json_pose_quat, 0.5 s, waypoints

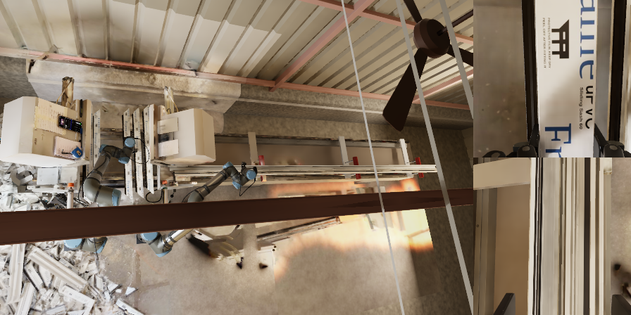R 465 -1034 341, 30 -17 -94, -95 0 -31, 87. L 666 -110 108, 0 0 -100, 4 -100 0, 46. Camera -2 -2 2652, 22 -39 -90, -9 -92 38
{"right": {"position": [0.465, -1.034, 0.341], "rotation": [0.050, -0.688, 0.704, -0.170], "gripper": 0.087}, "left": {"position": [0.666, -0.110, 0.108], "rotation": [0.001, -1.000, -0.018, -0.002], "gripper": 0.046}}

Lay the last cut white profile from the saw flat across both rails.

{"right": {"position": [0.458, -1.034, 0.336], "rotation": [0.055, -0.683, 0.707, -0.175], "gripper": 0.060}, "left": {"position": [0.666, -0.110, 0.107], "rotation": [0.001, -1.000, -0.019, 0.000], "gripper": 0.067}}
